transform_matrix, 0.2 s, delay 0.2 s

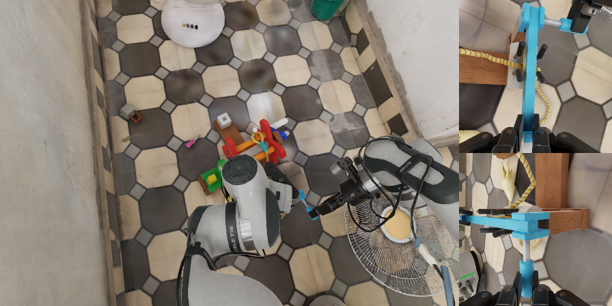R 320 -224 139, -23 67 -71, 22 -68 -70, 16. L 343 -67 156, -23 -28 -93, -89 -34 32, 15. Camera 308 115 1003, 27 -14 -95, -21 -97 8
right matrix: 0.949 0.216 -0.230 0.320 0.316 -0.676 0.666 -0.224 -0.012 -0.704 -0.710 0.139; gripper: 0.016
left matrix: 0.403 -0.886 -0.228 0.343 -0.899 -0.338 -0.278 -0.067 0.169 0.317 -0.933 0.156; gripper: 0.015

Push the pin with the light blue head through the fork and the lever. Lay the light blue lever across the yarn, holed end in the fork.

right matrix: 0.949 0.215 -0.231 0.334 0.315 -0.672 0.670 -0.220 -0.011 -0.708 -0.706 0.139; gripper: 0.000
left matrix: 0.404 -0.886 -0.227 0.343 -0.899 -0.338 -0.277 -0.067 0.169 0.316 -0.934 0.156; gripper: 0.000
